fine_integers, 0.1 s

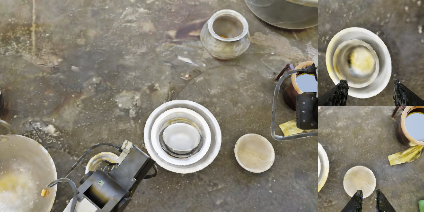R 277 -282 302, 48 -5 -88, -3 -100 4, 17. L 195 146 91, 37 16 -91, -43 -84 -32, 48. Camera 57 34 825, 42 -2 -91, -5 -100 0
27712,-28239,30202,30034,-310,7653,1670,19485,14637,9113,-27503,7236,-4687,4802

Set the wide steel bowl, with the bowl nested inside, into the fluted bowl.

27360,-27333,30697,30468,-90,7945,1589,19481,14660,9100,-27507,7239,-4682,4894
